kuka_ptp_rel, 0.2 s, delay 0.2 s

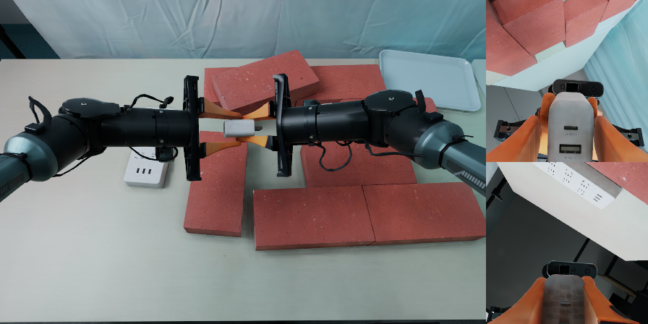R joints 17 102 -65 84 53 34, 351 -2 218, 20 89 -42, -87 -4 -49, 28. L joints -16 99 -62 -86 56 -35, 342 18 229, 21 -90 -37, 89 2 46, 42. Camera 64 3 647, 46 0 -89, -1 -100 0

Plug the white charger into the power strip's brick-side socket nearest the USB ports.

R: PTP_REL {A1 -0.07, A2 0.00, A3 0.18, A4 0.16, A5 0.13, A6 -0.31}
R: GRIP(57.2)
L: PTP_REL {A1 -0.14, A2 -0.15, A3 0.15, A4 -0.20, A5 -0.02, A6 0.10}
L: GRIP(0.0)
